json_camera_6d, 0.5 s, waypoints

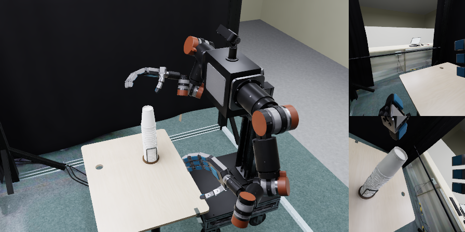R -155 -158 1976, -12 98 -15, 99 10 -12, 125, tips -101 -40 148, -152 -185 136, -125 -205 133, -96 -223 131. L 105 325 1546, -88 47 -10, -45 -75 49, 144, tips -104 35 147, -157 205 127, -127 221 126, -95 234 127. Camera 1454, 0 -83 -56
{"right": {"position": [-0.155, -0.158, 1.976], "rotation": [0.105, 0.159, 0.982, 0.988, 0.098, -0.122], "gripper": 0.125, "thumb": [-0.101, -0.040, 0.148], "index": [-0.152, -0.185, 0.136], "middle": [-0.125, -0.205, 0.133], "ring": [-0.096, -0.223, 0.131]}, "left": {"position": [0.105, 0.325, 1.546], "rotation": [-0.152, -0.472, -0.868, -0.451, -0.749, 0.486], "gripper": 0.144, "thumb": [-0.104, 0.035, 0.147], "index": [-0.157, 0.205, 0.127], "middle": [-0.127, 0.221, 0.126], "ring": [-0.095, 0.234, 0.127]}}

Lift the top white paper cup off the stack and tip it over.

{"right": {"position": [-0.152, -0.103, 1.914], "rotation": [-0.152, 0.023, 0.988, 0.983, -0.104, 0.154], "gripper": 0.127, "thumb": [-0.101, -0.039, 0.148], "index": [-0.152, -0.185, 0.136], "middle": [-0.125, -0.205, 0.133], "ring": [-0.096, -0.223, 0.130]}, "left": {"position": [0.105, 0.325, 1.546], "rotation": [-0.152, -0.472, -0.868, -0.451, -0.749, 0.486], "gripper": 0.144, "thumb": [-0.104, 0.035, 0.147], "index": [-0.157, 0.205, 0.127], "middle": [-0.127, 0.221, 0.126], "ring": [-0.095, 0.234, 0.127]}}
